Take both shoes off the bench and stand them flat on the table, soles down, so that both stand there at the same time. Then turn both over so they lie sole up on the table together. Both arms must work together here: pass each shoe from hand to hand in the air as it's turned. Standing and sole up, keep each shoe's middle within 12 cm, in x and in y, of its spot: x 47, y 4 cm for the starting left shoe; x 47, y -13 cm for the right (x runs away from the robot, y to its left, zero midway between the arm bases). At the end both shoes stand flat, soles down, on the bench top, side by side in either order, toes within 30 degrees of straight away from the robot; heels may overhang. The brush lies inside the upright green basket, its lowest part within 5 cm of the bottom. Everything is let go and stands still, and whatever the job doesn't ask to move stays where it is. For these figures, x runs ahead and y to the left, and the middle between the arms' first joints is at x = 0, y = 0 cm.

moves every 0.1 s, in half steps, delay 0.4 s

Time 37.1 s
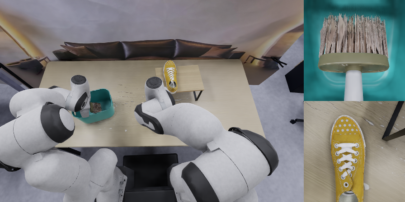C564 R504714347501600501588498548078e545598257 L391736356475596492529500404017e419605278

R571490650490550501500
R561508643490546501500
R539512607490534501500
R522506572490522501500
R504498534493510500500
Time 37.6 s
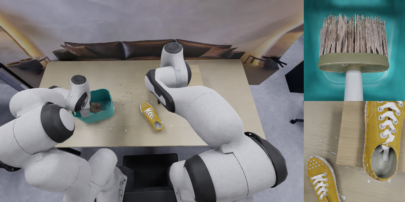C564 R522689372499600505598500519078e546598258 L391736356475596492529500404017e419605278

R494488508493504500500
R492484494
R493484488
R493486488
R494488487
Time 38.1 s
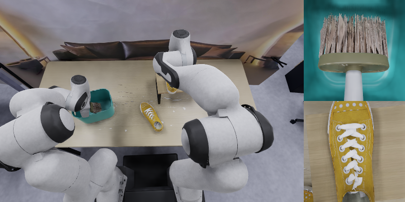C564 R530692390499600502600501499078e547601277 L391736356475596492529500404017e419605278

R493490488
R495492489
R498494492
R502494494
R503496495
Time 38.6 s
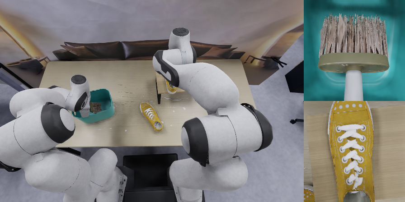C564 R530691390499600500600501499078e547601277 L391735356474596493529500404017e420605278

R502496497
R501500496
R499502497
R498502496
R498504496
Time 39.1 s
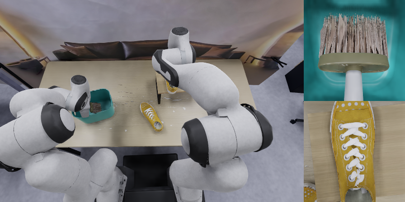C564 R529690390500600500600500499078e547601277 L391735355474596492529500404017e420605278

R499502497
R499502497
hold
hold
hold
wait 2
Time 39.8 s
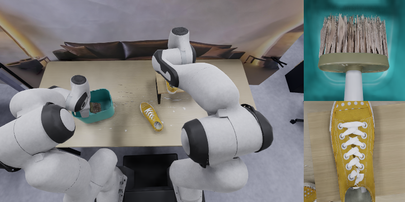C564 R529690389500600499600500499078e547601277 L391735355474596492529500404017e420605277

hold
R502512508502494501500 L502500501500500500527
R503522517502488501500 L502500501500500500527
R502556518502486501500 L502500501500500500526
R503588521500486500500 L502500501500500500506
R502614518500490500500 L502496501
R502626518500492500500 L502490501
R503608517501494498500 L502454501
R504588515499494497500 L501418498499500497500
R506554516501494496500 L510368492492492487500
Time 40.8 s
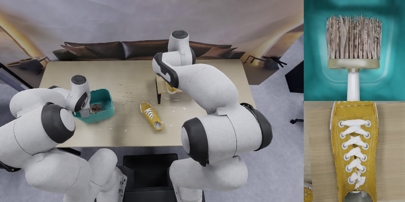C564 R529696389499600500600501503078e547601279 L391735355474596492529500404043e421604277

R506530516501494496500 L515330481484486480500
R506516516502494497500 L531308475476474467500
R506510516503494495500 L546300478472468455500
R506510516503494495500 L561330480469462441535
R507510514502494497500 L567364486469458434535
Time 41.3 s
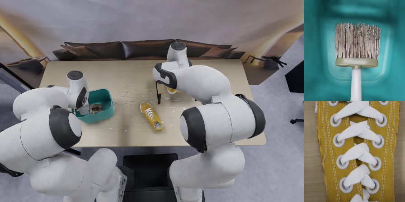C564 R529712390498600499600502504078e547604286 L393725357479597491533499406043e428602273

R506510513 L564420490469456427522
R504508512 L560460492467452423500
R501506510 L558488495465450422500
R499502509 L558500500465448422500
R497498505 L557500504465446422500
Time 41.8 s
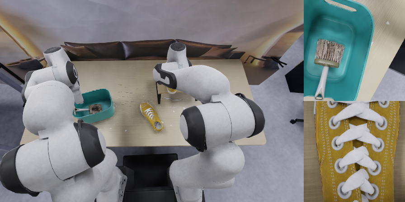C564 R529713390499600500600501505078e547604287 L402693351508596473552473419078e444599264

R498498503 L557496504465446422500
L557490504467448423500
L555486503467448423500
L555486500466448425500
L555486496466448425500
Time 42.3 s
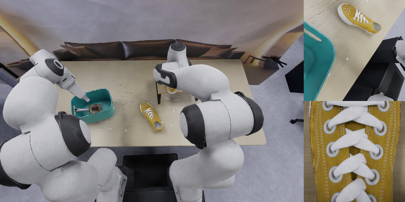C564 R530714392499600500600501507078e547605289 L414691348556576466555436446076e433600269

L557488494468448426500
L556486491468446426500
L548488493471452435500
L539486492475458443500
L522486495486472460500
